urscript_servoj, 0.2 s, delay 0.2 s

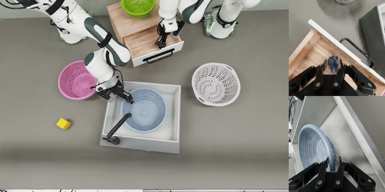R joints 24 34 21 -118 63 184 11, 526 -96 66, 32 44 -84, -49 -69 -54, 40. L joints -75 -3 8 -150 10 152 -137, 184 107 137, 10 -6 -99, 87 -48 12, 51. Camera 843 23 1026, -34 -3 -94, 1 100 -4
servoj([0.4152, 0.5905, 0.3685, -2.0572, 1.1036, 3.2154, 0.1866]) # right
rq_move(141) # right
servoj([-1.3054, -0.0500, 0.1354, -2.6133, 0.1705, 2.6564, -2.3854]) # left
rq_move(108) # left

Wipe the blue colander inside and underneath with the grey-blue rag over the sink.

servoj([0.4143, 0.5787, 0.3697, -2.0673, 1.1079, 3.2146, 0.1861]) # right
rq_move(255) # right
servoj([-1.3057, -0.0531, 0.1334, -2.6028, 0.1693, 2.6333, -2.3935]) # left
rq_move(225) # left
